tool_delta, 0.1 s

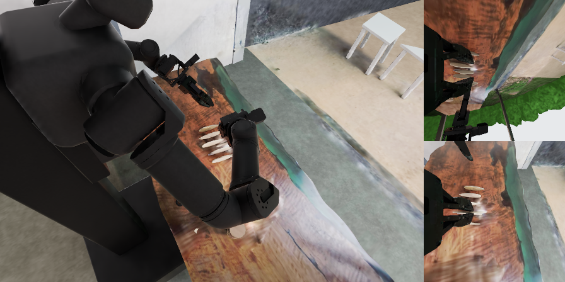R 76 861 588, 1 94 33, 41 30 -86, 4. L -6 813 746, 72 61 -34, 36 -74 -57, 43. Camera 960, 0 83 56, 100 0 0

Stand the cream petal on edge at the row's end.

R484532493486501501496 L502493484500500500500
